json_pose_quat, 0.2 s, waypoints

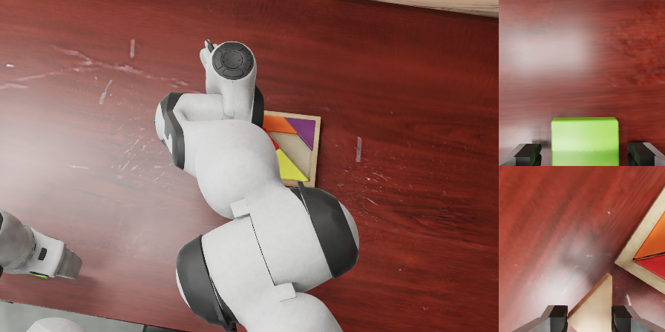R 632 89 49, 19 11 -98, -78 -58 -22, 32. L 235 387 19, -1 0 -100, -6 -100 0, 64. Camera 91 -64 1226, 33 6 -94, 19 -98 0
{"right": {"position": [0.632, 0.089, 0.049], "rotation": [0.091, -0.888, 0.446, -0.060], "gripper": 0.032}, "left": {"position": [0.235, 0.387, 0.019], "rotation": [0.000, 1.000, -0.028, -0.003], "gripper": 0.064}}

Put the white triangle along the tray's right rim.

{"right": {"position": [0.600, 0.050, 0.069], "rotation": [0.073, -0.924, 0.373, -0.044], "gripper": 0.027}, "left": {"gripper": 0.065}}
